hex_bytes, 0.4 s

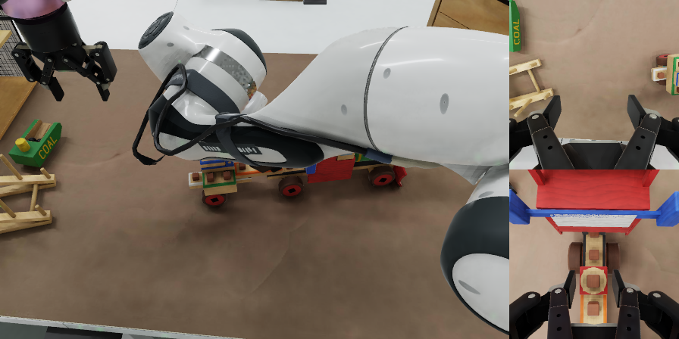R 13 609 500, 46 88 7, 13 1 -99, 44. L -312 450 516, 0 100 0, 100 0 -4, 78. Camera 703, -3 79 61, 100 4 0

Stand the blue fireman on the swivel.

9997B159B82A7DA78D7DF8008008008008008001CF
